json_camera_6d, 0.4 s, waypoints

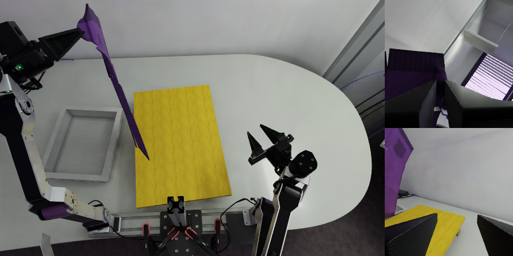R 212 9 784, -50 -74 46, 87 -46 21, 53. L -235 -196 482, 84 -54 6, 32 39 -86, 12. Camera 1004, 1 -46 -89
{"right": {"position": [0.212, 0.009, 0.784], "rotation": [-0.056, -0.497, -0.866, 0.866, -0.455, 0.205], "gripper": 0.053}, "left": {"position": [-0.235, -0.196, 0.482], "rotation": [-0.441, -0.743, -0.504, 0.320, 0.394, -0.862], "gripper": 0.012}}

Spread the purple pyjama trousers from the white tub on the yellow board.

{"right": {"position": [0.209, 0.004, 0.777], "rotation": [-0.053, -0.505, -0.862, 0.846, -0.480, 0.229], "gripper": 0.048}, "left": {"position": [-0.188, -0.188, 0.493], "rotation": [-0.298, -0.780, -0.551, 0.224, 0.504, -0.834], "gripper": 0.000}}
